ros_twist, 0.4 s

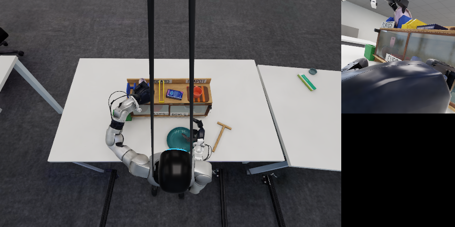R 275 -89 105, 48 85 22, 82 -53 23, 94, tips -24 27 117, -28 136 118, -53 46 56. L 411 172 275, 87 30 -38, 28 -95 -12, 27, tips 8 67 123, 13 108 122, 51 52 62. Camera -139 14 1049, 46 0 -89, 4 -100 2

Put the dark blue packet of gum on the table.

right_twist: {linear: {x: 0.000, y: 0.000, z: 0.000}, angular: {x: 0.00, y: 0.00, z: 0.00}}
right_gripper: {position: 0.094}
right_thumb: {thumb_x: 0.000, thumb_y: 0.000, thumb_z: 0.000}
right_index: {index_x: 0.000, index_y: 0.000, index_z: 0.000}
right_middle: {middle_x: 0.000, middle_y: 0.000, middle_z: 0.000}
left_twist: {linear: {x: -0.066, y: -0.023, z: 0.035}, angular: {x: -0.03, y: -0.01, z: 0.00}}
left_gripper: {position: 0.045}
left_thumb: {thumb_x: 0.001, thumb_y: -0.005, thumb_z: 0.001}
left_index: {index_x: 0.001, index_y: 0.004, index_z: 0.001}
left_middle: {middle_x: 0.000, middle_y: 0.000, middle_z: 0.000}
